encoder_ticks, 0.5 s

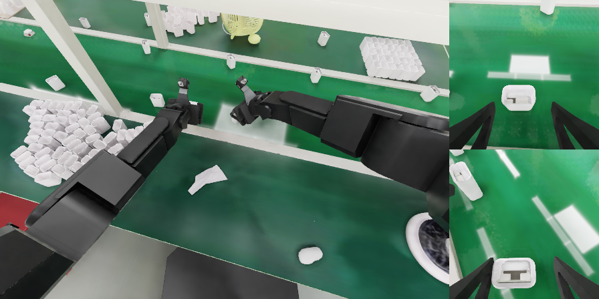R joints -52 12 81 -43 -56 11 17, 702 -22 39, 50 52 -70, 73 -68 2, 67. L joints 28 -15 -37 62 30 12 -24, 700 147 52, 80 -17 -58, -21 -98 0, 66. Torso joints 40. Base. Camera 218 24 593, 50 1 -87, 1 -100 0
1462,2189,2966,1556,1412,2173,2240,67,2366,1881,1625,2755,2394,2180,1770,66,40,0,0,2048

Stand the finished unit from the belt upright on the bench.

1473,2185,2968,1561,1414,2172,2240,68,2316,1836,1634,2915,2387,2225,1695,67,40,0,0,2048
